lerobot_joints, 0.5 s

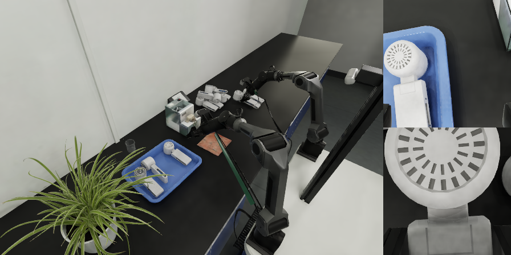R joints -19 120 -89 15 40 -29, 477 -425 83, 48 1 -88, 1 -100 0, 44. L joints -31 110 -81 44 36 -48, 472 118 151, 73 6 -68, -12 -97 -21, 73. Camera 0 741 842, 48 -60 -64, -78 -62 0
{"right_j1.pos": -19.4, "right_j2.pos": 119.9, "right_j3.pos": -88.6, "right_j4.pos": 14.7, "right_j5.pos": 40.4, "right_j6.pos": -29.1, "right_grip.pos": 45, "left_j1.pos": -30.7, "left_j2.pos": 110.2, "left_j3.pos": -81.4, "left_j4.pos": 43.9, "left_j5.pos": 35.6, "left_j6.pos": -48.1, "left_grip.pos": 75}

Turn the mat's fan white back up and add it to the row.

{"right_j1.pos": -19.3, "right_j2.pos": 119.7, "right_j3.pos": -88.9, "right_j4.pos": 14.4, "right_j5.pos": 40.4, "right_j6.pos": -28.9, "right_grip.pos": 0, "left_j1.pos": -26.3, "left_j2.pos": 113.4, "left_j3.pos": -84.5, "left_j4.pos": 41.9, "left_j5.pos": 36.8, "left_j6.pos": -68.4, "left_grip.pos": 75}
